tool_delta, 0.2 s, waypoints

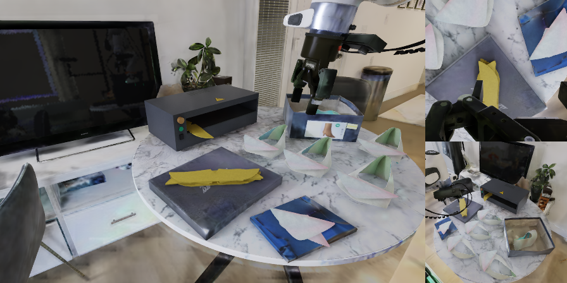R 215 183 536, -13 99 1, 6 1 -100, 88. Camera 445, -1 45 89, 100 2 0

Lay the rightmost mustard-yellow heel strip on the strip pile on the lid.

R499498499498499500501
